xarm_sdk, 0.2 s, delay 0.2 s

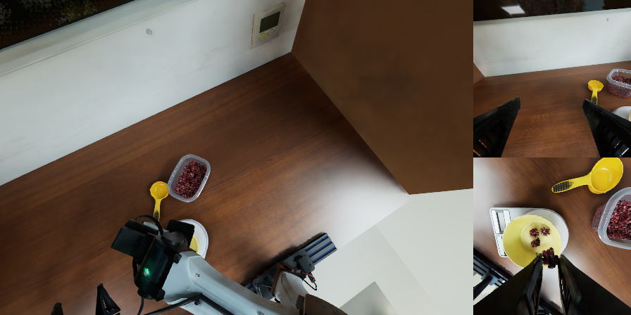R 253 -32 134, 12 12 -99, 73 -69 1, 20. L 242 228 175, 99 -8 -11, -9 -99 -9, 96. Camera 229 -204 718, 26 -14 -95, -48 -88 0
right.set_servo_cartesian([253.2, -31.9, 134.3, 179.7, -9.8, 46.7])
right.set_gripper_position(178)
left.set_servo_cartesian([241.7, 227.9, 174.5, -142.0, -81.9, -42.9])
left.set_gripper_position(849)

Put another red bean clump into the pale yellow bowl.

right.set_servo_cartesian([235.9, -26.1, 83.4, 179.9, -11.0, 45.8])
right.set_gripper_position(160)
left.set_servo_cartesian([241.6, 227.7, 174.8, -141.8, -81.9, -43.2])
left.set_gripper_position(850)
